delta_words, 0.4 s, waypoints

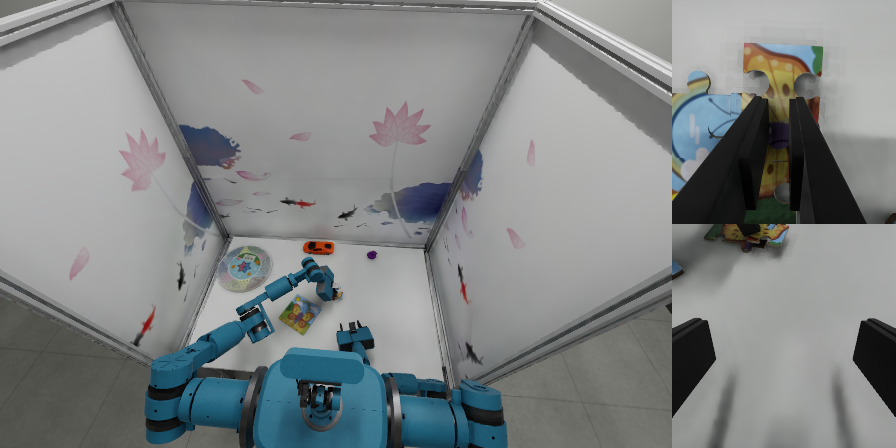R 80 1235 452, -13 63 77, 99 -1 17, 72. L 9 1266 621, 38 92 -2, -7 1 -100, 10. Camera 1294, 1 76 65, 100 -1 0

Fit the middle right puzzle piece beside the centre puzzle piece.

R right 0 L right 5 up 1 away 3 ccw 1 close 5
